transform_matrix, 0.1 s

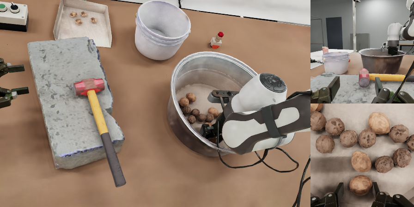R 334 -448 22, 1 1 -100, 2 -100 -1, 56. L 435 133 186, 24 -97 0, -97 -24 0, 66. Camera -18 11 847, 49 -28 -83, -12 -96 25
right matrix: 1.000 0.017 0.006 0.334 0.017 -1.000 0.009 -0.448 0.006 -0.009 -1.000 0.022; gripper: 0.056
left matrix: -0.004 -0.972 0.236 0.435 -0.002 -0.236 -0.972 0.133 1.000 -0.004 -0.001 0.186; gripper: 0.066

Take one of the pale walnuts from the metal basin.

right matrix: 1.000 0.031 0.000 0.340 0.031 -1.000 0.000 -0.451 0.000 0.000 -1.000 0.019
left matrix: -0.002 -0.972 0.236 0.435 -0.001 -0.236 -0.972 0.134 1.000 -0.002 -0.001 0.186
